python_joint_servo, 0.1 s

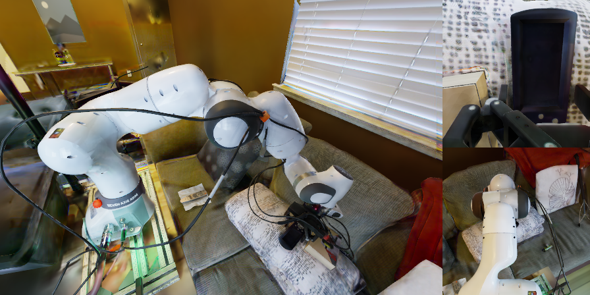R joints -25 68 -1 -78 -4 131 -34, 553 -272 -224, -26 6 -96, -19 98 11, 76. Camera 98 -479 517, 38 71 -59, 88 -47 -1
arm.servo_j([-0.432, 1.194, -0.010, -1.362, -0.076, 2.290, -0.587])
arm.gripper.move(0.076)

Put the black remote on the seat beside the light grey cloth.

arm.servo_j([-0.432, 1.194, -0.010, -1.361, -0.076, 2.289, -0.587])
arm.gripper.move(0.072)
